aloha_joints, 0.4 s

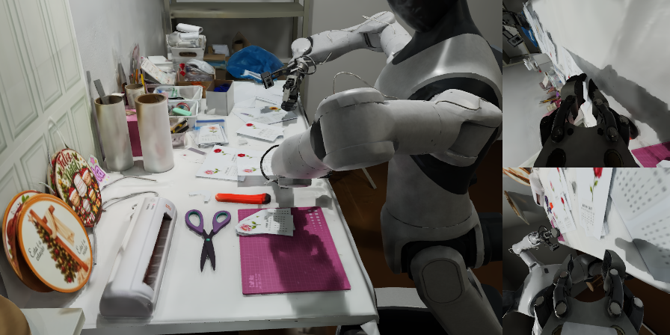R joints 67 -16 -83 -73 72 -17 79, 381 -419 91, 18 79 -59, -13 -57 -81, 54. L joints -27 -47 46 -118 99 3 6, 355 2 37, 17 -80 -57, -11 56 -82, 3. Camera 278 1025 631, 14 -86 -49, -99 -16 0
[-0.472, -0.827, 0.803, -2.056, 1.730, 0.045, 0.098, 0.03, 1.161, -0.275, -1.452, -1.266, 1.264, -0.299, 1.386, 0.45]

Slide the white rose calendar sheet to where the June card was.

[-0.498, -0.729, 0.868, -2.183, 1.847, 0.052, 0.122, 0.00, 1.161, -0.275, -1.452, -1.266, 1.264, -0.299, 1.386, 0.46]
